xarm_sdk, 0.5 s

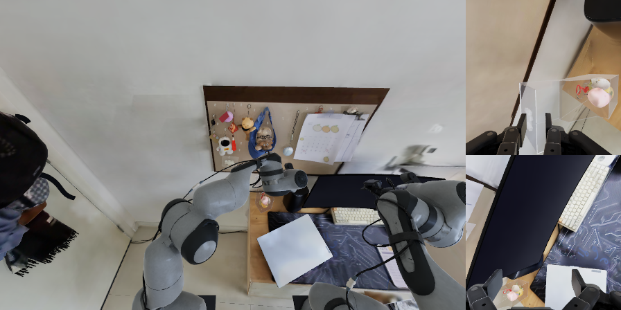R 356 -494 449, 49 1 -87, -79 -42 -45, 89. L 581 -105 291, 58 22 -78, -72 -30 -62, 28. Camera -63 75 1153, 70 1 -71, 0 -100 -2
right.set_servo_cartesian([355.9, -494.2, 449.3, -152.5, -11.5, -67.8])
right.set_gripper_position(849)
left.set_servo_cartesian([581.0, -104.9, 291.3, -141.4, -0.9, -67.9])
left.set_gripper_position(261)

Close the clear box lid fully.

right.set_servo_cartesian([355.9, -494.1, 449.3, -152.5, -11.5, -67.8])
right.set_gripper_position(850)
left.set_servo_cartesian([545.7, -123.5, 256.7, -128.5, -0.7, -66.0])
left.set_gripper_position(561)
